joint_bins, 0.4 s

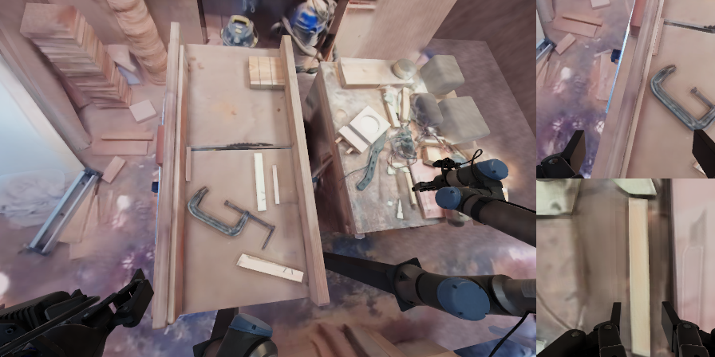R joints -108 -102 -133 -34 90 -1, 350 -643 3, 0 0 -100, -30 -95 0, 36. L joints -44 -54 -111 -84 71 40, 371 462 427, 47 2 -88, 3 -100 -1, 88. Camera 386 237 839, 23 -21 -95, -28 -95 14

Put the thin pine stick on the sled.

127 120 123 141 130 123 103 128 128 128 128 128 128 255
